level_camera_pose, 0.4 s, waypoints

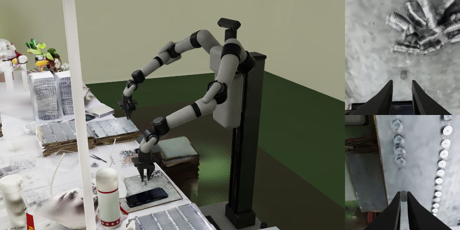R -257 758 2043, 0 100 0, -94 0 -34, 8. L -117 806 1419, -1 100 0, 94 1 35, 23. Camera 845, 0 34 94, 100 0 0
R436689761500600500406500466008 L471701605499600500594501535023

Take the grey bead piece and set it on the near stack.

R436695760501600499406501465006 L471705605500600500594500535024
